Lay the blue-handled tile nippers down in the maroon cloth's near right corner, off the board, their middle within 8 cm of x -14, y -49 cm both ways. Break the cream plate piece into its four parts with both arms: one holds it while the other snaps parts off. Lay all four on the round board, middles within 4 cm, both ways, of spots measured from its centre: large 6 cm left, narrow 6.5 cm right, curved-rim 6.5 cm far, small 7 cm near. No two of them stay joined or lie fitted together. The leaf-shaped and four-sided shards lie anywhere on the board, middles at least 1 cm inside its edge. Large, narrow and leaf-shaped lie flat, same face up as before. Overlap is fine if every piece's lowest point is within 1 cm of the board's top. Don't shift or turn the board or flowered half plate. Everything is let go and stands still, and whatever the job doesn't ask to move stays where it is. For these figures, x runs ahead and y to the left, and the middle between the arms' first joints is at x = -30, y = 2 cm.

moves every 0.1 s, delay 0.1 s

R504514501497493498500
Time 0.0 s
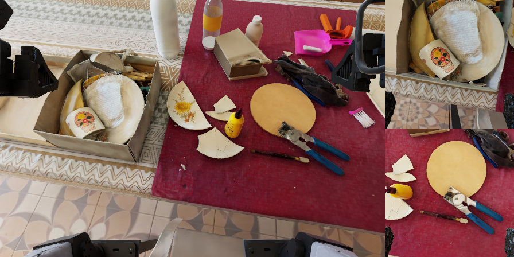C563 R568564305503586550600500495094 L432569304502588547600499498094

R509529501493487496500
R509528501494487497500
R507531504494483497500
R504532507494479496500
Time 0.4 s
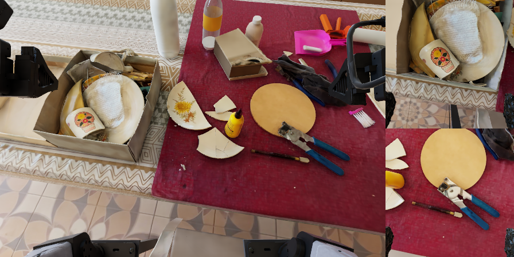C563 R571572304502590544600496502094 L432569304502588547600499498094

R502526506496482498500
R503530507495480497500
R504533506494479497500
R502527505495482498500
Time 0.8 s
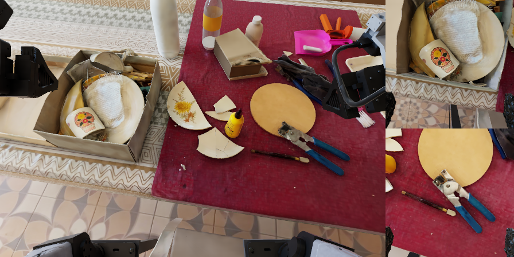C563 R573581305500593537598493519094 L432569304502588547600499498094

R503531505494481498500
R505534505494479497500
R503527503495483498500
R505532503493482498500
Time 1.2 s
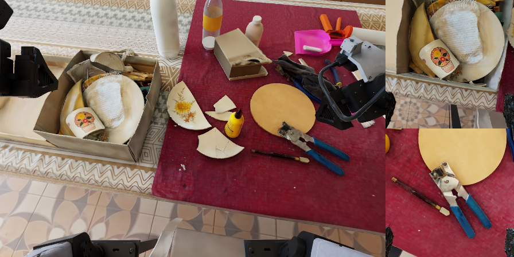C563 R575592307497596529593492536094 L432569304502588547600499498094

R506535503493480496500
R506529501494484497500
R507534500492482496500
R509536502491481494500
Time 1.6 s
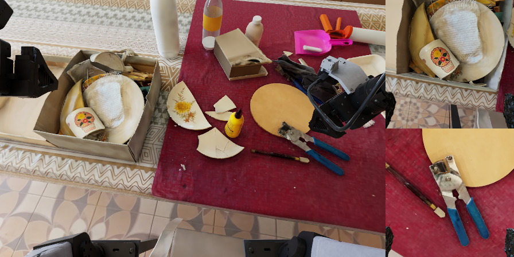C563 R576601308495597522585493552094 L432569304502588547600499498094

R508530500492484495500
R507532499491484495500
R506529498492484495500
R505530498492484496500
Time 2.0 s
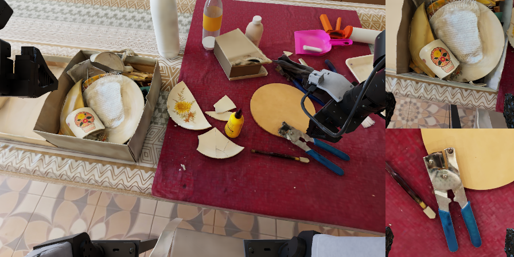C563 R578610309497599515577493564094 L432569304502588547600499498094

R503523496493488497500
R501519497493489497500
R500516497494489497500
R500518496493490498500
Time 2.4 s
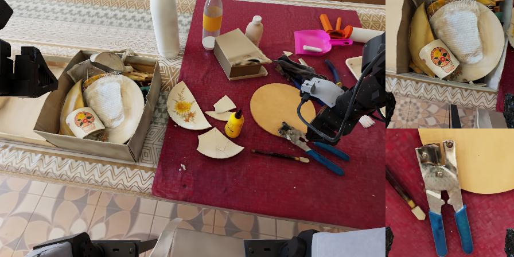C563 R580617311499599512569492572094 L432569304502588547600499498094

R500518494493491499500
R500516493493492499500
R499515493493492499500
R499514493493493499500
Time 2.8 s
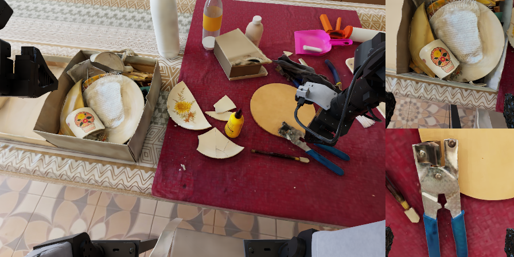C563 R581620311500600509564493577094 L432569304502588547600499498094

R498515493493493499500
R498512493494494499500
R497510492494495500500
R497507492495497500500
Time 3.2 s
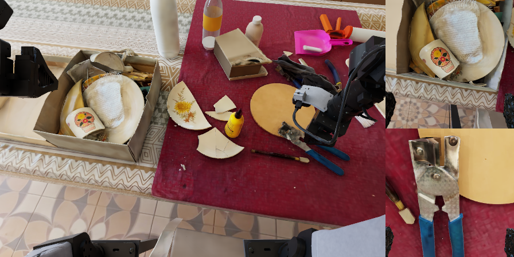C563 R581623312501600507560494580094 L432569304502588547600499498094

R496506491495497500500
R496506491494498500500
R496506491494498501500
R497505492495498501500
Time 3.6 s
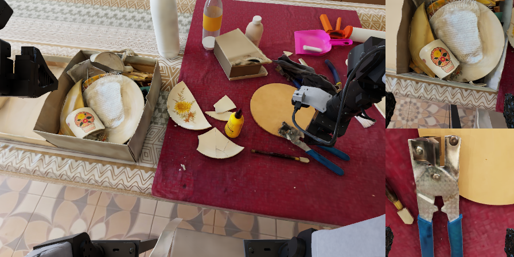C563 R581624312502600507559493580094 L432569304502588547600499498094

R497503492496499501500
R498501492496499501500
R498500493497500501500
R498500496
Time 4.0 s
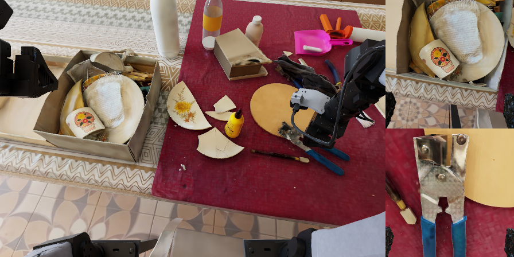C563 R581625311501600504558496581094 L432569304502588547600499498094

R499500498
hold
hold
hold
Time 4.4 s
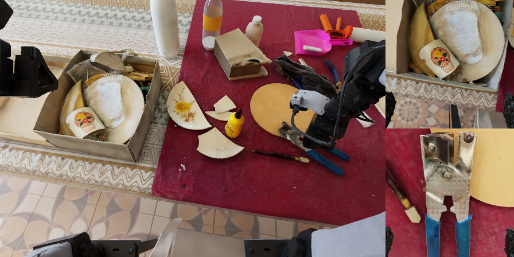C563 R581625310501600503558498581094 L432569304502588547600499498094

hold
R503513498500500500494
R506526496500499500494
R508537496501499500494
R510539502503498499500
R511525508506499498488
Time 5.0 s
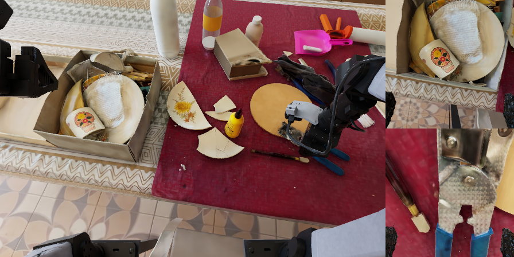C563 R580633305499600497557503582087 L432569304502588547600499498094

R511511513507499497490
R509502513507500498495
R508500510506500498500
R507500508505501499500
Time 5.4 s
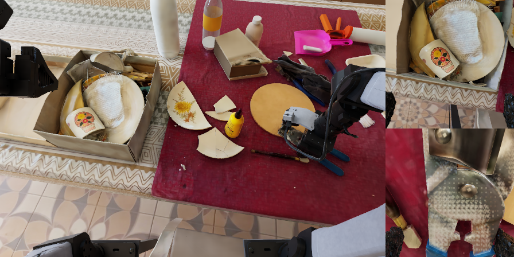C563 R581638306500600499556501583077 L432569304502588547600499498094

R507500507504501499500
R505499506503501499460
R503499505502500499460
R501499503501500500460
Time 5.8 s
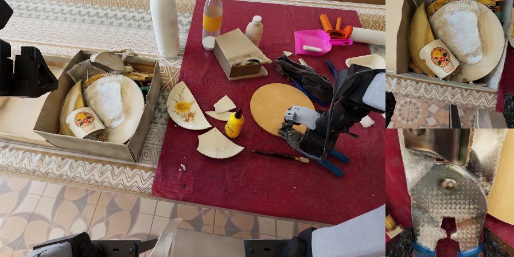C563 R582638307501600502556498583057 L432569304502588547600499498094

R500499502501500500460
R500499502501500500460
R501499502501500500460
R501476502
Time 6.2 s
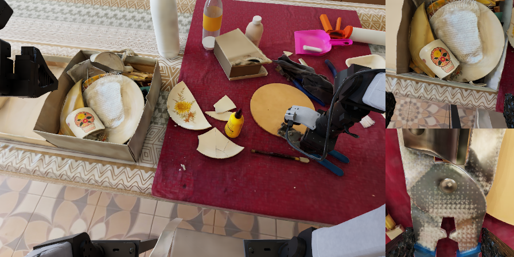C563 R582638307501600502556498583055 L432569304502588547600499498094

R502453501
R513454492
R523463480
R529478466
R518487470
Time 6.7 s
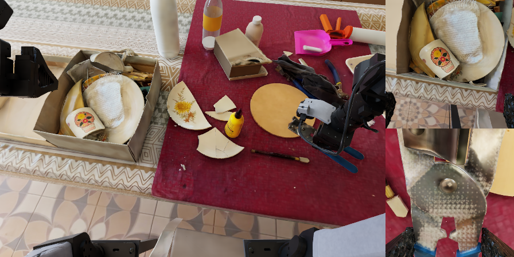C563 R589629306502600504558495581042 L432569304502588547600499498094

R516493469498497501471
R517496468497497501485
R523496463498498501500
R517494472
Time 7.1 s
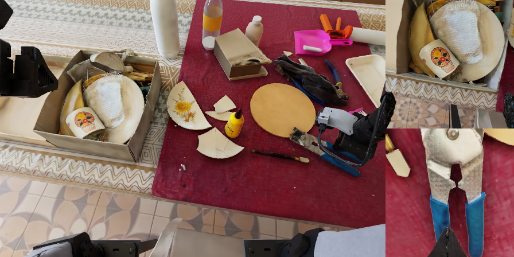C563 R597629298502600504559496581000 L432569304502588547600499498094

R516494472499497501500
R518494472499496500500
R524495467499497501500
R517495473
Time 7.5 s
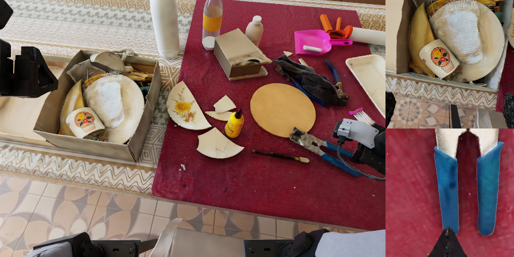C563 R606629290501600503560497580000 L432569304502588547600499498094

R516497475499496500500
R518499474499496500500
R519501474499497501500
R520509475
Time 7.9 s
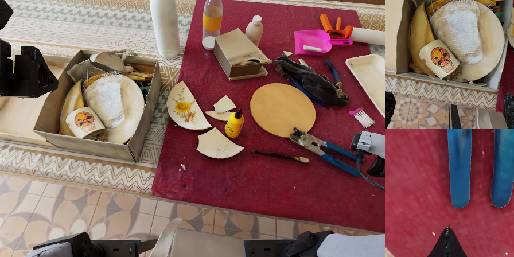C563 R614629281501600503560497580000 L432569304502588547600499498094

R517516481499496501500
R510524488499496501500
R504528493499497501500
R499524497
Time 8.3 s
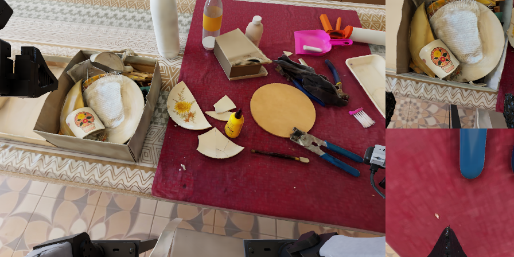C563 R620633275502600503559497580000 L432569304502588547600499498094

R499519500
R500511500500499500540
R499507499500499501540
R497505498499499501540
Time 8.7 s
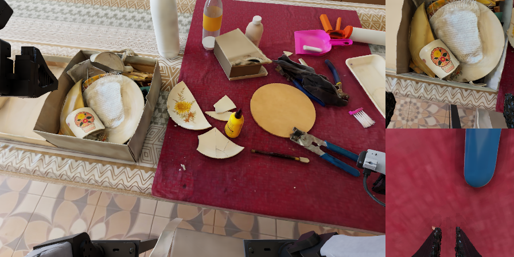C563 R620638275502600503558496581027 L432569304502588547600499498094

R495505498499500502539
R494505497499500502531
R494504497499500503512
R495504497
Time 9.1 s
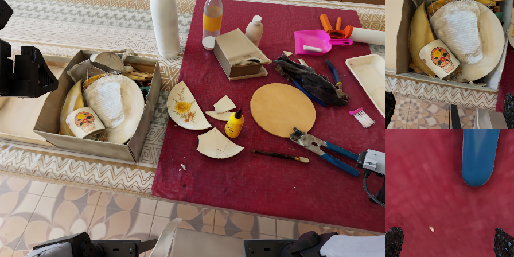C563 R621638275503600504557495582077 L432569304502588547600499498094

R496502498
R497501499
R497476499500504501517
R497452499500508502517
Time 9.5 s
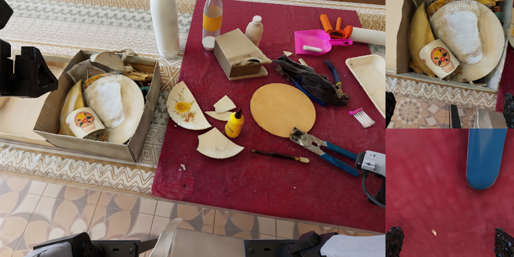C563 R620639275502600503557497582081 L432569304502588547600499498094

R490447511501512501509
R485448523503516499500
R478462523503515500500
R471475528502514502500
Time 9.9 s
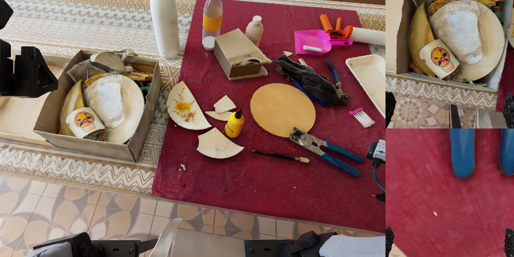C563 R619629278501600503564497577093 L432569304502588547600499498094

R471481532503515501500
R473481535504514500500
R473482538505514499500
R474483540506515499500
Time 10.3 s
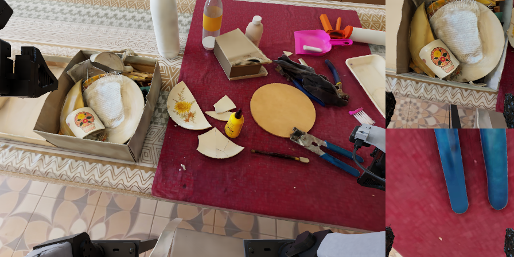C563 R609627286499600501570500571093 L432569304502588547600499498094

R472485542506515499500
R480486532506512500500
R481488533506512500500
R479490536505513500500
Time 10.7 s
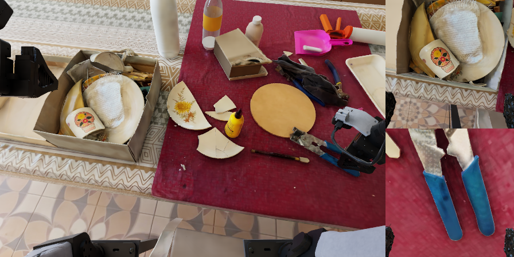C563 R601626296500600502576499565093 L432569304502588547600499498094

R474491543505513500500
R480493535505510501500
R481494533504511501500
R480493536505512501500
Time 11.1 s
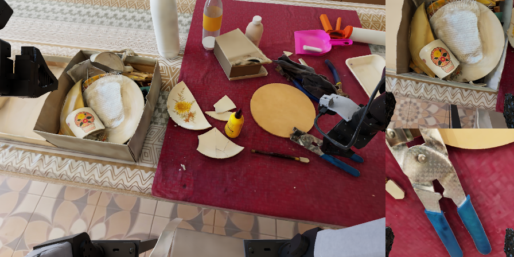C563 R594626304500600503580498560093 L432569304502588547600499498094

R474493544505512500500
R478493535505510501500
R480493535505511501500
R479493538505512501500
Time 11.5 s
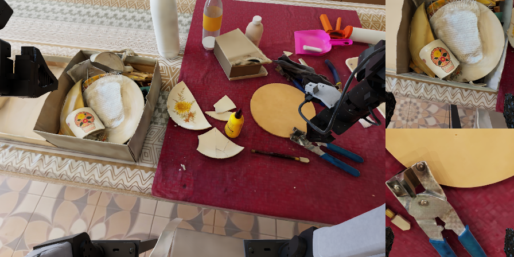C563 R587626313500600504584498555093 L432569304502588547600499498094

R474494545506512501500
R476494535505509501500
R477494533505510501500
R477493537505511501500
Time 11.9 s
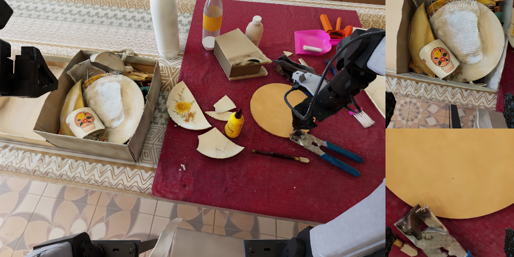C563 R581627322501600505587497549093 L432569304502588547600499498094

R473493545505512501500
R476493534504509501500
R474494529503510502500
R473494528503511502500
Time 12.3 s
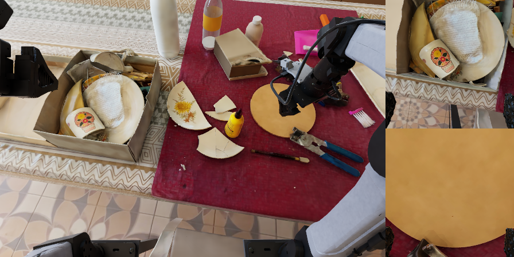C563 R574627332501600507590496543093 L432569304502588547600499498094

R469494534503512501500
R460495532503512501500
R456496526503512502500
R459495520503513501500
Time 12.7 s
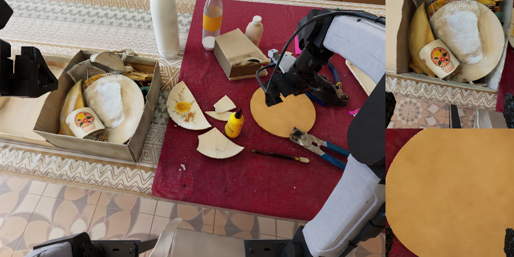C563 R565628340501600509593496536093 L432569304502588547600499498094

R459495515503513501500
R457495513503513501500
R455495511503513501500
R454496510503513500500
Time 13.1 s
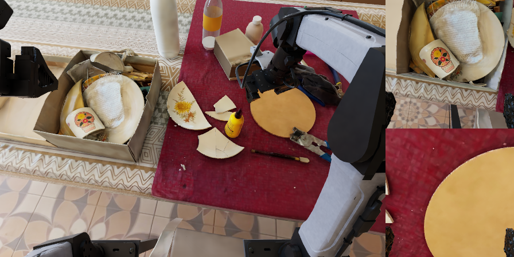C563 R551628343500600509596498528093 L432569304502588547600499498094

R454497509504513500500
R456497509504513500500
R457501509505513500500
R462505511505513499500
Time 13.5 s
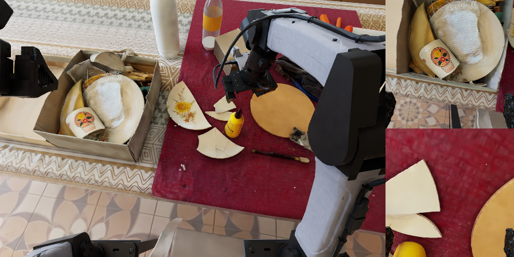C563 R536629342499600508598499521093 L432569304502588547600499498094

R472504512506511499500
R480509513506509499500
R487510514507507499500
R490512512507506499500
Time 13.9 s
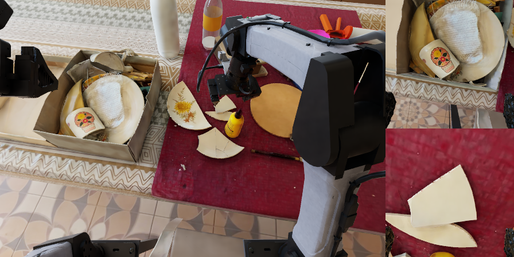C563 R528632341500600507599499514093 L432569304502588547600499498094

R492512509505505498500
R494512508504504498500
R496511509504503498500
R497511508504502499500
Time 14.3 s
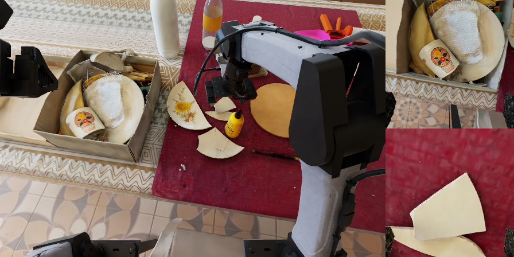C563 R526636341500600508599499511093 L432569304502588547600499498094

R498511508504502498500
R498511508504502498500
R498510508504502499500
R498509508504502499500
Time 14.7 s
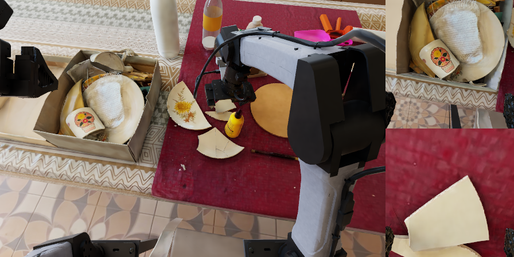C563 R526639341500600508599499511093 L432569304502588547600499498094

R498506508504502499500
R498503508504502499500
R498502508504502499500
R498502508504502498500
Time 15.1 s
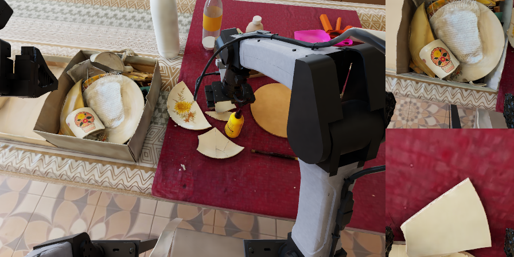C563 R526640341500600508599499511093 L432569304502588547600499498094

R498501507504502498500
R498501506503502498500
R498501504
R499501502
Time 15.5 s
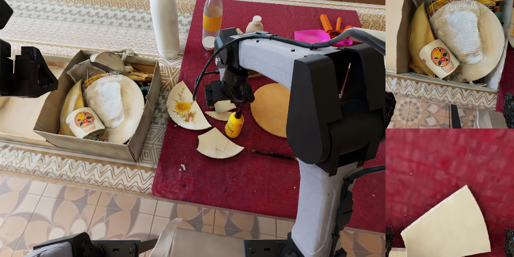C563 R526641343501599511600498510093 L432569304502588547600499498094

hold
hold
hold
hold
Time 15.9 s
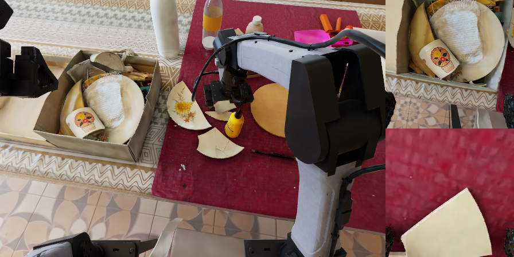C563 R526641343502599512600497509093 L432569304502588547600499498094

R500500501500495501500
R500502501500491501500
R500502501500492501496
R500502500500493501500
R500502499499495501500
R500502499499496501500
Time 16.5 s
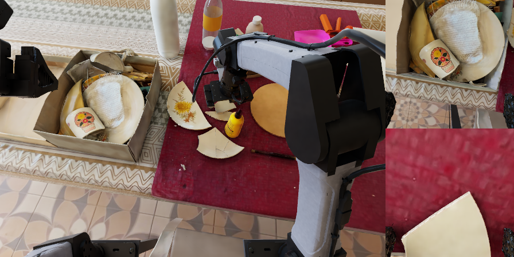C563 R526641344502599513599497513090 L432569304502588547600499498094

R501502498499497501500
R501502498499497501500
R500502498499498501494
R499502497499498501494
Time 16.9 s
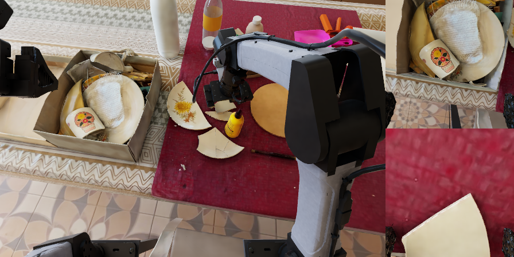C563 R526641344501599513599496516089 L432569304502588547600499498094

R500502497
R500502497
R501502497
R501502497
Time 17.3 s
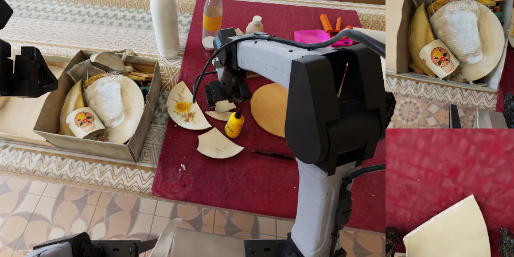C563 R525641344501599513598497517085 L432569304502588547600499498094

R501501497499501500460
R501501497499501500460
R501499497499501500460
R501498498499501500460
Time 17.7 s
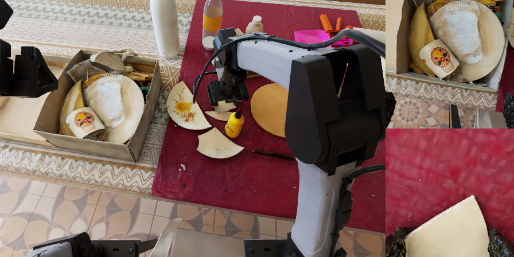C563 R525641344501599513598497518067 L432569304502588547600499498094

R502498498499501500460
R502479501
R502459503
R515453506499502500490
R528453512501504500490
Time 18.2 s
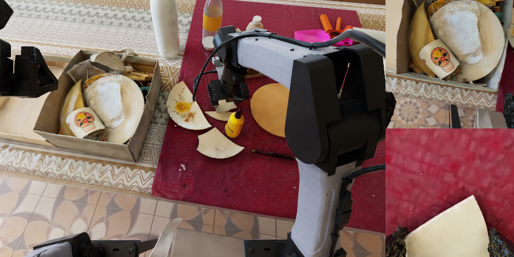C563 R526638344501599512598497518067 L432569304502588547600499498094

R535463509501505500490
R541471504500506500490
R541474502502505501490
R538474503503504501490
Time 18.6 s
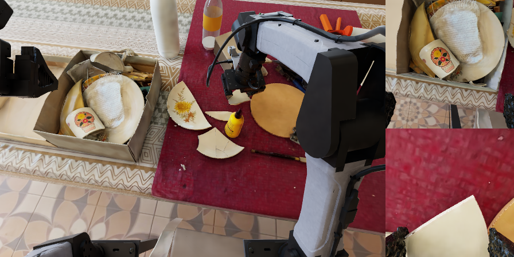C563 R537633346502600509599497512067 L432569304502588547600499498094

R539475501504504501490
R540476498504504501490
R540477496504503501490
R542475498506502502490
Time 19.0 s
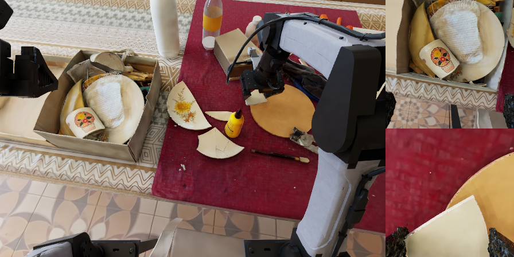C563 R551634345504600507600496506067 L432569304502588547600499498094

R542474499507501502490
R541475500508500502490
R539478501509499501490
R538481501509498501490
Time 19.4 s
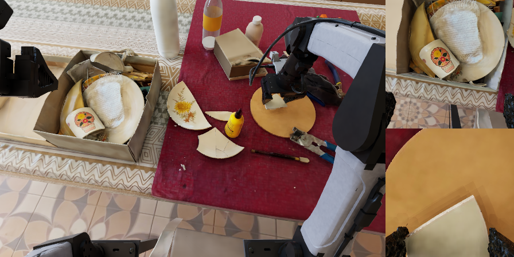C563 R566635342503600504600496502067 L432569304502588547600499498094

R529481503509498501490
R523483506509498501490
R518487508510498501490
R511490509509498501490
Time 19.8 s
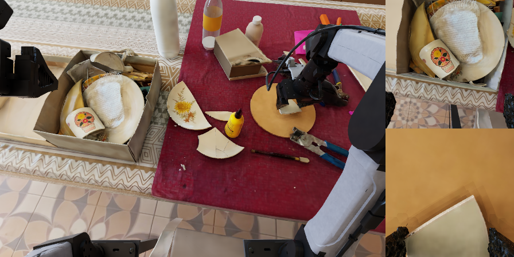C563 R577638339503600504600497503067 L432569304502588547600499498094

R506493509509499501490
R502491511508499500490
R499493509507500500490
R499492509506500500515
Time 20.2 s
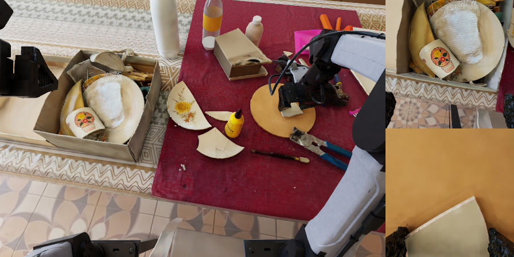C563 R579640339503600506600497504067 L432569304502588547600499498094

R499491508506501501515
R499491508505501501514
R498491507505501501500
R498491507505500501500
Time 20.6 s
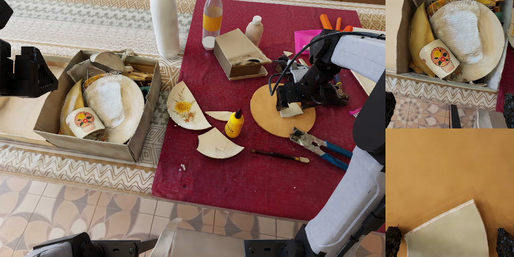C563 R579640339503600508600497504081 L432569304502588547600499498094

R498491506505500501500
R498492506504500501500
R498491506504500501500
R499471506504501501500
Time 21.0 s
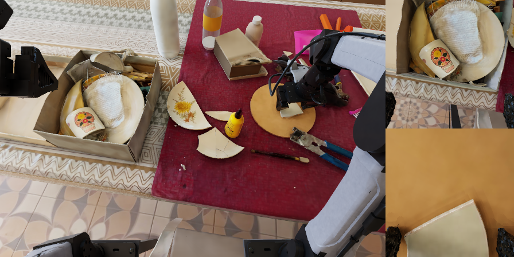C563 R579640339503600508600497504081 L432569304502588547600499498094

R499452506504501501500
R503443494503494500509
R507439481501488500509
R509449468499481499505
R511461464498478499500
